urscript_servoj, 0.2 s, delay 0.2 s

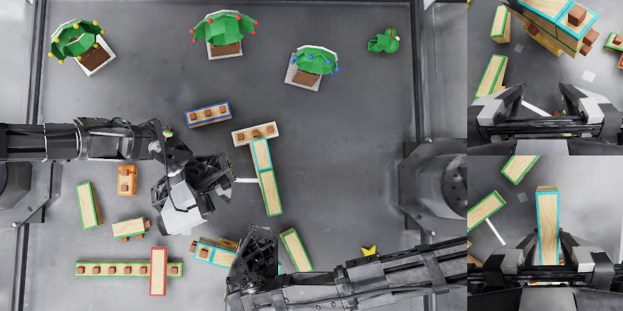R joints 19 20 -2 -1 71 -144, -149 -44 112, 0 1 -100, -96 26 1, 31. L joints 8 14 27 -56 40 118, -48 22 68, -48 -42 -77, -44 87 -20, 51. Camera -7 -11 712, 9 -1 -100, 2 -100 1
servoj([0.3375, 0.3423, -0.0318, -0.0247, 1.2430, -2.5206]) # right
rq_move(114) # right
servoj([0.1465, 0.2484, 0.4679, -0.9850, 0.7012, 2.0598]) # left
rq_move(24) # left

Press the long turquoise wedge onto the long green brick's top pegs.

servoj([0.3413, 0.3488, -0.0187, -0.0233, 1.2411, -2.5226]) # right
rq_move(255) # right
servoj([0.1465, 0.2484, 0.4673, -0.9841, 0.7014, 2.0595]) # left
rq_move(21) # left
